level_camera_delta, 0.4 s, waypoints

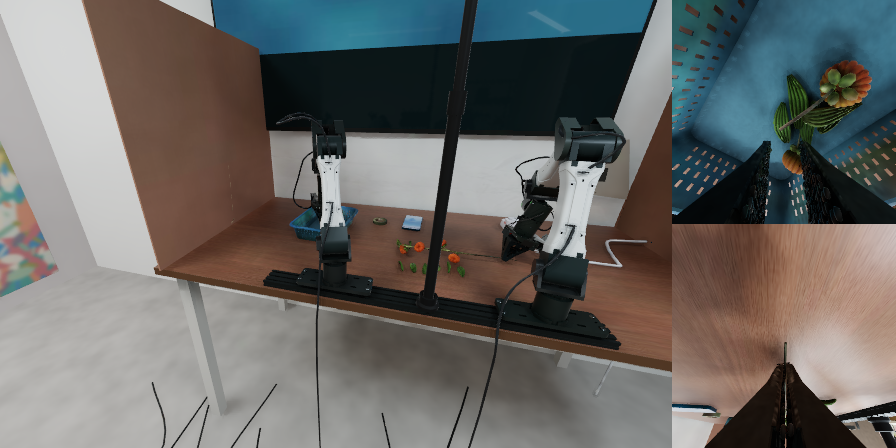R 553 438 778, -31 95 5, -16 0 -99, 1. L -42 418 1014, 1 100 -2, 93 0 36, 32. Camera 459, 0 38 92, 100 0 0

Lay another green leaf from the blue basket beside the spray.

R501500499500500500499 L493511497501500500501
